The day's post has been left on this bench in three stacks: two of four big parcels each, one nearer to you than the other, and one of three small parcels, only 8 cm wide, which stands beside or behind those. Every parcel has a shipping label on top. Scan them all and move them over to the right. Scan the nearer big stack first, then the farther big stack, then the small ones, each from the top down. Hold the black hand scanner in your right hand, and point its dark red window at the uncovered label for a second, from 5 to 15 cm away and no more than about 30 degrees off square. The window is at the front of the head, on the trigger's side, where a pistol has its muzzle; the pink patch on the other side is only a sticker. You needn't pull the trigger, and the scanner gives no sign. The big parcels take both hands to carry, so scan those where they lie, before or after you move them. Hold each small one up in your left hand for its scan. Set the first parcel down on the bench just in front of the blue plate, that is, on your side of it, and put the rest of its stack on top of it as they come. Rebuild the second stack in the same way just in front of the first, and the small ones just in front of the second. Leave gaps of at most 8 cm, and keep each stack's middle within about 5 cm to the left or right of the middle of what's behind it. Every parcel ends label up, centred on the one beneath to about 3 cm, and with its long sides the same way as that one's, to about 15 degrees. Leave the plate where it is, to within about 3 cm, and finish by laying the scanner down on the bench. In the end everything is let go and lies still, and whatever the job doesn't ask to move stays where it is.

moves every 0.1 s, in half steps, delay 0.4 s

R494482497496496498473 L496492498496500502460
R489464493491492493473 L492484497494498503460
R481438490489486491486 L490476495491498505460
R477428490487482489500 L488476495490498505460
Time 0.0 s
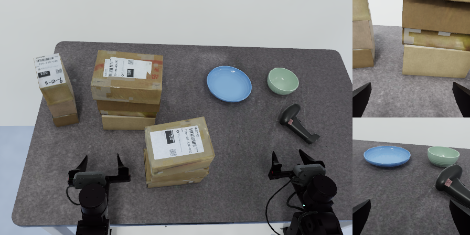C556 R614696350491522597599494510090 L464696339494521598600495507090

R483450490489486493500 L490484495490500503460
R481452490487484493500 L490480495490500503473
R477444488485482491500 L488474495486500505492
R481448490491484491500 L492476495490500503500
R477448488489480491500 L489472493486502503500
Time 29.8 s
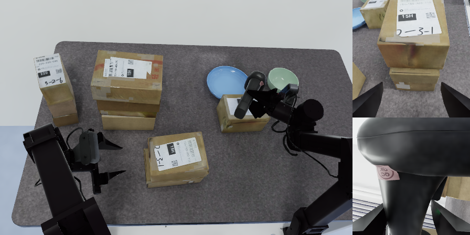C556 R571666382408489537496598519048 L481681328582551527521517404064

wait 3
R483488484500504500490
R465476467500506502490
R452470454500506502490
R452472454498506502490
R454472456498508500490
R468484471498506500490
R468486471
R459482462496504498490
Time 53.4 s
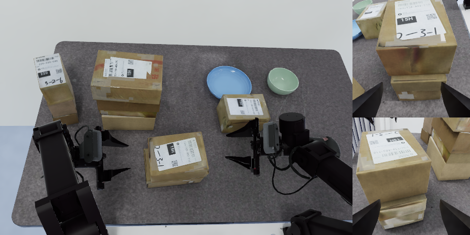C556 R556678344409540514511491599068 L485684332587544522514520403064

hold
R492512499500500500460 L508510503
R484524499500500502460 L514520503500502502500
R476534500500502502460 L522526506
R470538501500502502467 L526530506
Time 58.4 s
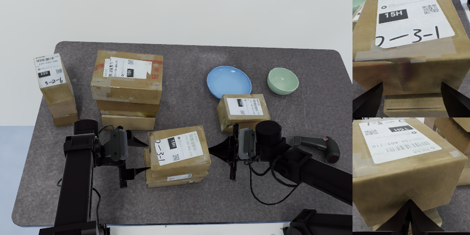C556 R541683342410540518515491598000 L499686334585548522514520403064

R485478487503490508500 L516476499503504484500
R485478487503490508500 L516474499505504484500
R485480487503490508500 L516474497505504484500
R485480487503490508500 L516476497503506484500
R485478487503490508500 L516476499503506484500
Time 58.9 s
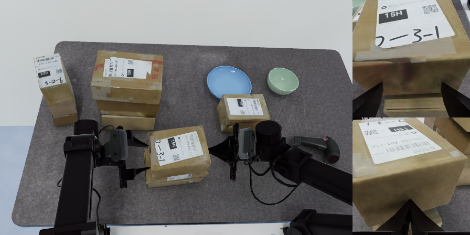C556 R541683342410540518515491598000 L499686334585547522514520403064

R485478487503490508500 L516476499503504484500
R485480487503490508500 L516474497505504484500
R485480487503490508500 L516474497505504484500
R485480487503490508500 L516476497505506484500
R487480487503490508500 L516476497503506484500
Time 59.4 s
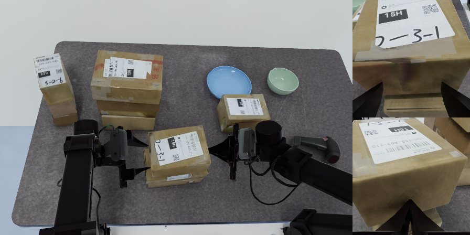C556 R541683342410540518515491598000 L499687334585548522514519403064

R487480487503490508500 L516476499503506484500
R485480487503490508500 L516474499505504484500
R485480487503490508500 L516474497505504484500
R485480487503490508500 L516474497505504486500
R487480487501490508500 L516476497503506486500
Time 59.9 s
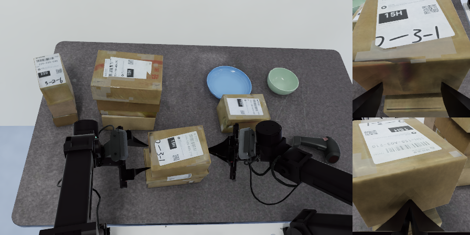C556 R541683342410540518515491598000 L499686334585547522514520403064

R487480487501490508500 L516478497503506484500
R487482485501490508500 L516478499503506484500
R487482485501490508500 L516476497505506484500
R487482487501490506500 L516474497505504484500
R487480487501490508500 L516474497505504484500
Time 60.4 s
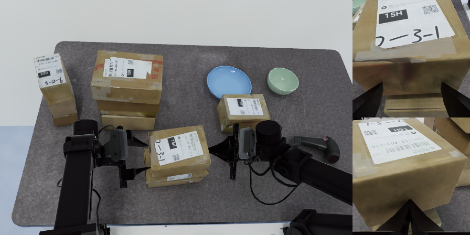C556 R541683342410540518516491598000 L499686334585547522514520403064

R487482485501490508500 L516476497503504484500
R485480487503490508500 L516476497503506484500
R493480485501490508500 L522474502503506484500
R499478486501490506500 L528472504506506482500
R503478486501488506500 L536468505506506482500
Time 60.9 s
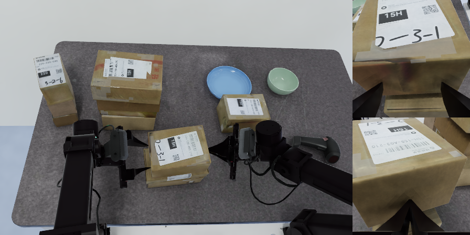C556 R541683342410540518516491598000 L499686334585547522514520403064

R503480484501486506500 L540468506506506482500
R507478487501486508500 L544468506505506484500
R507474485501482510500 L543468508505506486500
R509472485499480510500 L545468510505506486500
R511470485499480510500 L547468510505506488500
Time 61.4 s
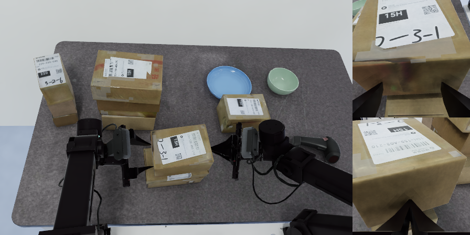C556 R544682343411541519517491598000 L501686335586546522514520403064

R517470487499478510500 L553466515507504489500
R523470490499478510500 L557464519507504491500
R530468497499476510500 L566464524507502491500
R536468503499476510500 L572464529507500493500
R537470507499476510500 L573462533509498493500
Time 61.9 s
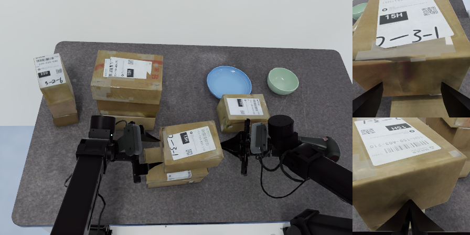C556 R550681346411541520517491598000 L507684337586546523515520403064

R535470509497478512500 L571462533507498493500
R531472509495480512500 L569464534507500493500
R529474509495482512500 L565464534509500493500
R527476510495482514500 L565466534509502493500
R525476512495484514500 L565464536509502493500
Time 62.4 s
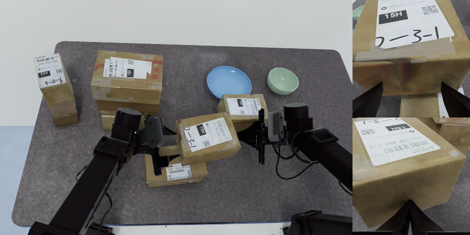C556 R563678354411542516513491599000 L521681343584548527519520404064

R527476516493488513500 L567464540509502491500
R528476521493490515500 L568464544509502491500
R532478527491492515500 L570464548509504491500
R533478531491494515500 L572464553509504493500
R518480518491496513500 L559468537509506493500
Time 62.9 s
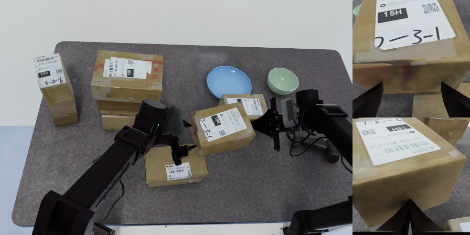C556 R574677364411544511509492599000 L532681351581551528523517404064

R516482520491500513500 L557470539509506493500
R523484530489502513500 L564472550507508493500
R523486530487504513500 L564472548507508491500
R523490530487506511500 L562474548507510491500
R525490538487508511500 L565476554507512493500
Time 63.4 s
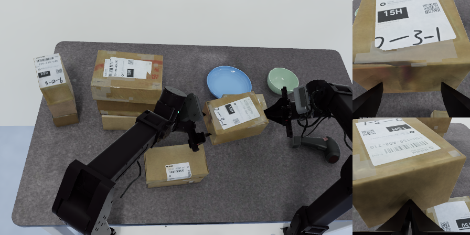C556 R585676374411544510508493599000 L543680361580553528524515404064

R514492523489504511500 L553476537507512491500
R512496519487506511500 L551478535507514491500
R518496528487510509500 L556478543507518491500
R521500534487512509500 L560482550507520491500
R517504532487512509500 L554486547505520490500
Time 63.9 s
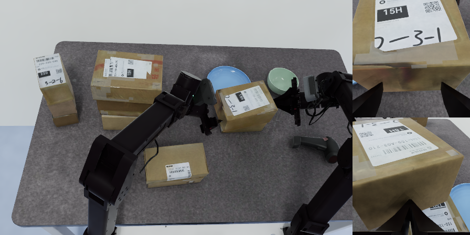C556 R595676386412544515514494599000 L553681374580555525522513403064

R512506527487510509500 L551490541505520488500
R510508525487510509500 L549492537505520488500
R508512521487510509500 L545494534505520490500
R508514519489510509500 L542496530507518491500
R503522514489508507500 L536502523507516491500
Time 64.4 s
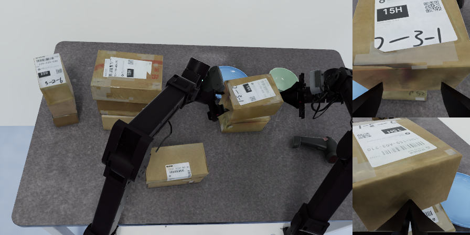C556 R604678395413545523523496597000 L561682386581556519515511402064

R499528508489506507500 L532508519507516491500
R494532499489502507500 L525514510505512490500
R491534493491500507500 L520514500505508490500
R491530491491498507500 L520510498507508491500
R489524493491498507500 L520506502509506491500
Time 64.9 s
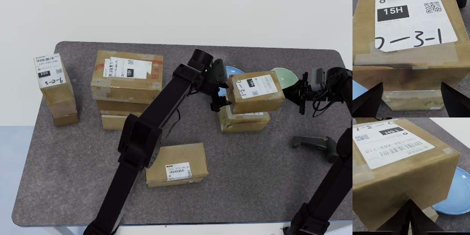C556 R609681401415545529532498595000 L565685394582556513509510401064

R493516493493498507500 L512502503507502495500
R497510494493498507500 L505502507502500498500
R505504492493498507500 L495496508
R513498493493498507500 L487494509504498500500
R525486494491500507500 L471486509
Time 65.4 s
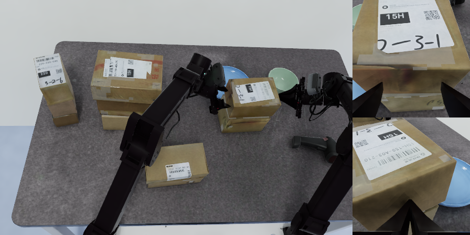C556 R610688402416545530533499594000 L566692395583555510506509401064

R543482494491502505500 L455476510
R549468492490502503500 L447462513504494502500
R545458490490500501500 L449452513504496502500
R525474486488498501500 L469470509
R509500485488500503500 L485492509
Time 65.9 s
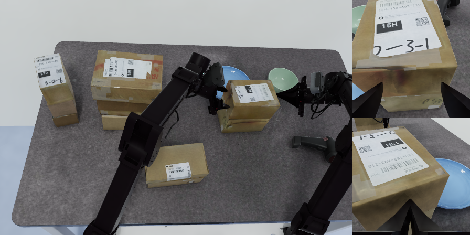C556 R612686403414542529531499595000 L564689394584554508504508400064

R501514488488500503500 L495510512
R503514490490500501500 L497510514
R503510490490500501500 L497510514
R503512490490500501500 L497510514
R503510494492500499500 L497510514
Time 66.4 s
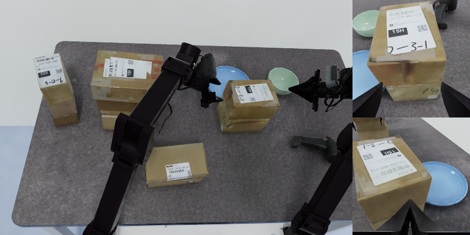C556 R619678404414542529531499595000 L557681394584554508504509400064

R504506496 L495506510
R502504496 L497502506
L498500504
hold
hold
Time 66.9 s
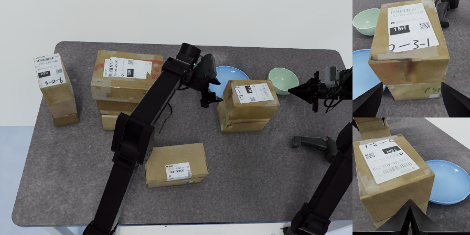C556 R619679403414542527531502595000 L557682394583554509505509401064

hold
R493492489500502500500 L496486478500504504488
R486482481500504498500 L494472453499508508488
R480472476504504496500 L492460435501514510493
R474472476504504496500 L490462427501516510500
R472476473504504496500 L485470424499516510500
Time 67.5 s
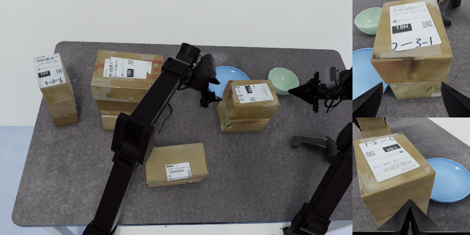C556 R619680402414543527531504595000 L556682395583555510505510401061

R481484484 L489482449499512508500
R481486484502504496500 L482482452499512506500
R474488476 L477484440499514508500
R466482471504502496500 L472474427499516508500
R478486482506502499500 L481480446502512504500
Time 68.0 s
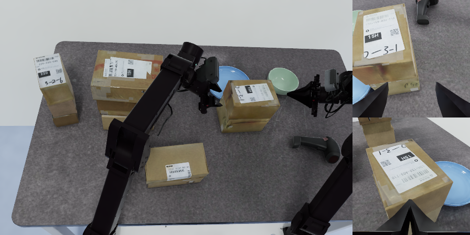C556 R614675395415544530534502594000 L553674381579561503495511401052

R478492482504502496500 L477488448500512504500
R470494475 L467490439498514504500
R462490471506502497500 L460484430498514504500
R474492482506502499500 L472484449498512502500
R474498482506502499500 L470490451498512500500
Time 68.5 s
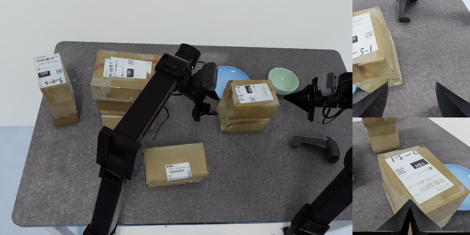C556 R609673389417546532536501593000 L548670369576565496485511402052

R466502473 L459498442496512500500
R459500468506500497500 L450492433496512498500
R474496482506500499500 L468490451496510498500
R471502483506500499500 L466498457496508496500
R462508475 L454506450494506495500
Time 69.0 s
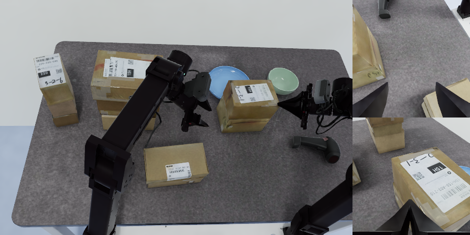C556 R602673382418547533537500593000 L540668358573567490477510403052

R455506468508498499500 L445502443494506495500
R472500481508500499500 L466496457497506494500
R472506481508500501500 L463504461495502493500
R462512475506498501500 L451512460495500491500
R455512468508496501500 L440514454493498491500
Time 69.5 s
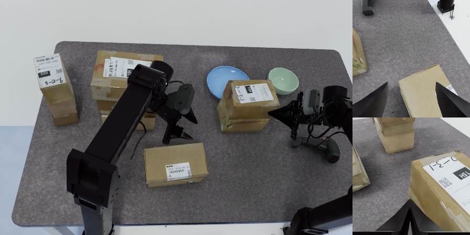C556 R592675373418547533536498593000 L528669346573567484472508404052

R470504481508498501500 L463506465495500491500
R469504483508498501500 L462510471495496490500
R462512477508496503500 L453518470495492488500
R457514470508494503500 L441524469495488488500
R471504485508498503500 L464512475497494490500
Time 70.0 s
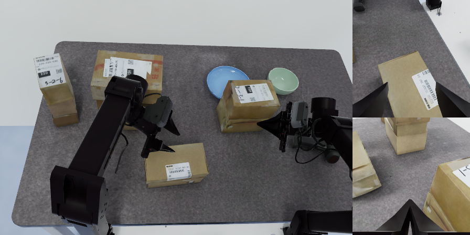C556 R584679366417546532533496594000 L517672338575564483472507404052

R471504485510498503500 L466514481497490488500
R464510479510496505500 L455524482497484486500
R458514474508494505500 L445530481495480486500
R458512476509494507500 L449532485497478484500
R460510476509494507500 L451534490500478482500
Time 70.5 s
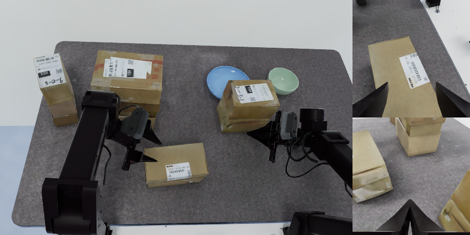C556 R576684359415545529530494595000 L504679333580559487481506402052

R464506481509494507500 L456532496501480484500
R477498492510498505500 L474518498501488488500
R482496494508498505500 L482512498503490490500
R484496495508498505500 L482514500501490488500
R484496495506498505500 L482514500501490490500
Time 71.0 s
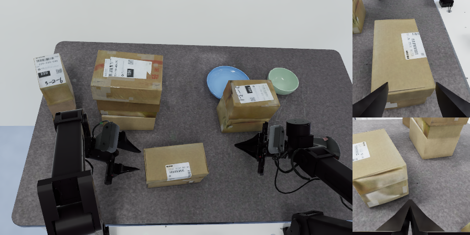C556 R567690351412542524524493597000 L491689330586550501499504400052

R486494497506500505500 L488510499501492492500
R488494499508500505500 L490506499499492492500
R490492499508500505500 L492504499499494492500
R490492501506498505500 L494502499499494492500
R490492501506498505500 L496502500499494492500
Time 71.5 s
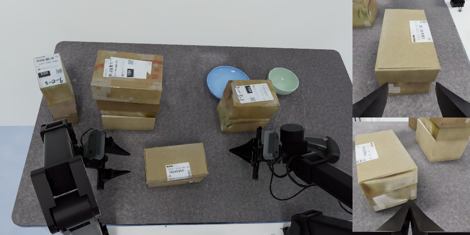C556 R563692348411540523522493597000 L485694331589545510508506400052

R490492499506498505500 L494502499499494494500
R490490499506500505500 L496500498499496494500
R494490501506500503500 L500496496499496494500
R496488504506500503500 L504492496
R498488504506500503500 L504490498
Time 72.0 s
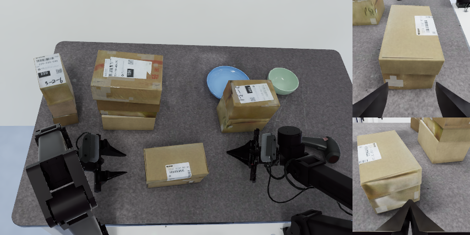C556 R561693346410538522521492598000 L482697332590542514513506401052

R498488504506500503500 L504490496
R498488504506500503500 L504492496
R498492504 L504492496
R498494502 L502496498
R498496502
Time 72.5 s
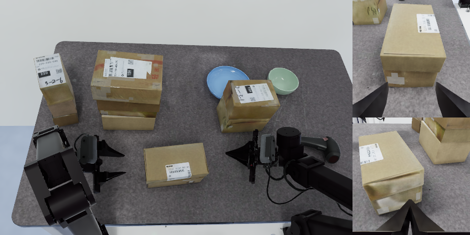C556 R560694346410538522520492598000 L481698332590541516514507401052

hold
hold
hold
R492510499 L506508503
R486520499504500500500 L514518503500502502500
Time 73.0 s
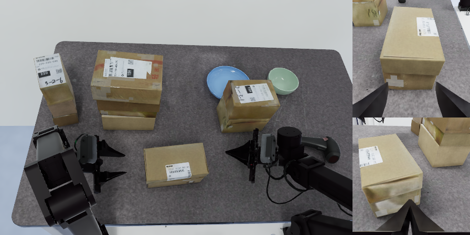C556 R560692346410536522520491597000 L482697331590540516515505401052

R478530498 L521526508502502504500
R474532498504502500500 L523530510
R470530499506504503500 L527530512504498502500
R468528499506504503500 L529528513
R464522499504504502500 L533522515
R462518499 L535518515502500500500
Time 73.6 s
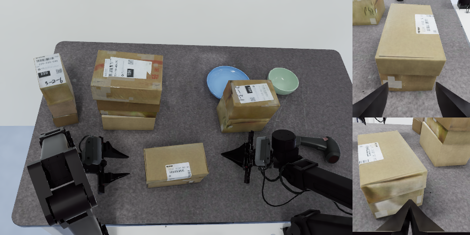C556 R557697346410536522520489597000 L485701332590541515513506401052

R468510499 L533508513
R474502498 L529502513
R478498496 L521498510502498496500
R481500492 L515498507503498494500
R485498491 L512496505503500494500
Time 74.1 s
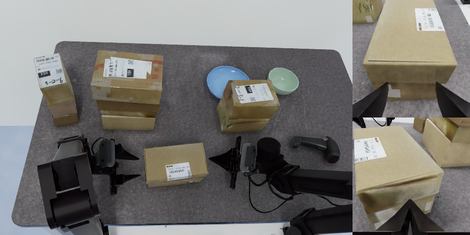C556 R548703344410535524521487597000 L493706333590541514513507401052

R487496487 L512494503
R489482485500494502500 L510480501503502494500
R491466483500492504500 L510468501503502494500
R489448485500490504500 L510448501503502494500
R489440485500490504500 L510438503505502492500
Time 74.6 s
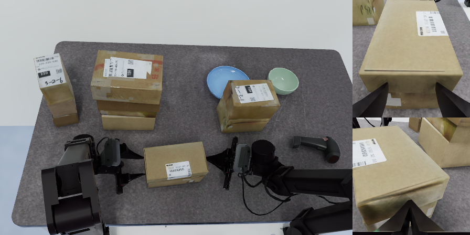C556 R545703345411536529526486596000 L496706334590540516515507401052

R489458485500490504500 L510456501503502492500
R489482483500490504500 L510476501501502492500
R489492483500490504500 L510486501503502492500
R489490485500490504500 L510486503505500492500
R489490485500490504500 L510486503505500492500
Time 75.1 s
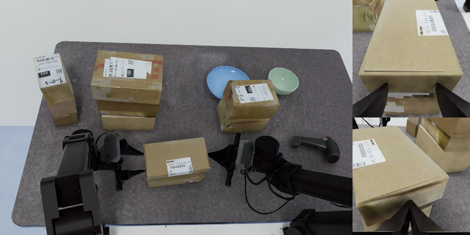C556 R545695345412536530527486595000 L496699334590541516514507401052

R489490485499490506500 L508486505505502492500
R489490485501490506500 L508488505505500492500
R489488485501490506500 L508488503503500494500
R489492485500490504500 L506490501503500494500
R489494485500490504500 L506490501501500494500
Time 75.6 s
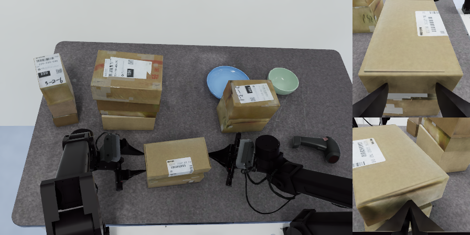C556 R545695345412537530527486595000 L496698334590540516514507401052

R489494485500490504500 L506490501501500494500
R489492485500490504500 L506490501501500494500
R489492485500490504500 L506490501501500494500
R489492485500490504500 L506490501501500494500
R489492485500490504500 L506490501501500494500
R489492485500490504500 L506490501501500494500
R489492485500490504500 L506490501501500494500
R489492485500490504500 L506492501501500494500
R493490483500490504500 L514488503501500492500
R496488482500490504500 L524482506501500492500
R500484482500488504500 L530478507501500492500
R500482478498486504500 L534476505501502490500
R502480474498482504500 L536472503501502490500
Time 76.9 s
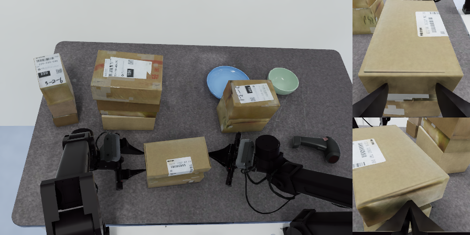C556 R545695345412536530527486595000 L496698335590540516514508401052

R504476472497480506500 L538470503503502490500
R508470473497478506500 L542466506503502492500
R512466475497476508500 L543466508503504492500
R514464475497474508500 L547464510503502494500
R518464476497474508500 L549462512503502494500
